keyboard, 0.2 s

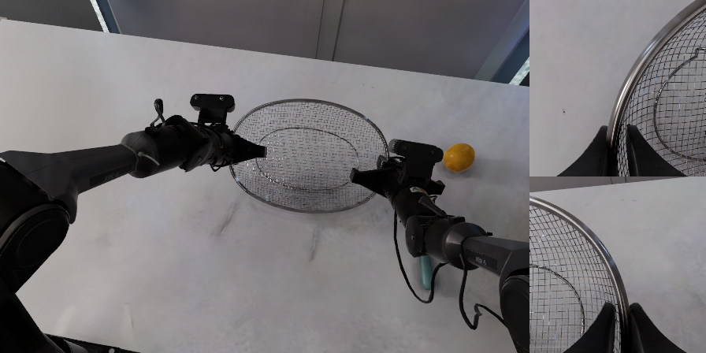R 231 646 406, -3 51 86, 98 17 -6, 11. L -61 647 437, 24 83 51, 97 -16 -20, 12. Camera 732, 0 86 50, 100 0 0

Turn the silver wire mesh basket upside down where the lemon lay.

R> a20 f2 s2 i7 q4 j2 x11 L> a21 f5 s1 i5 e2 l4 x12
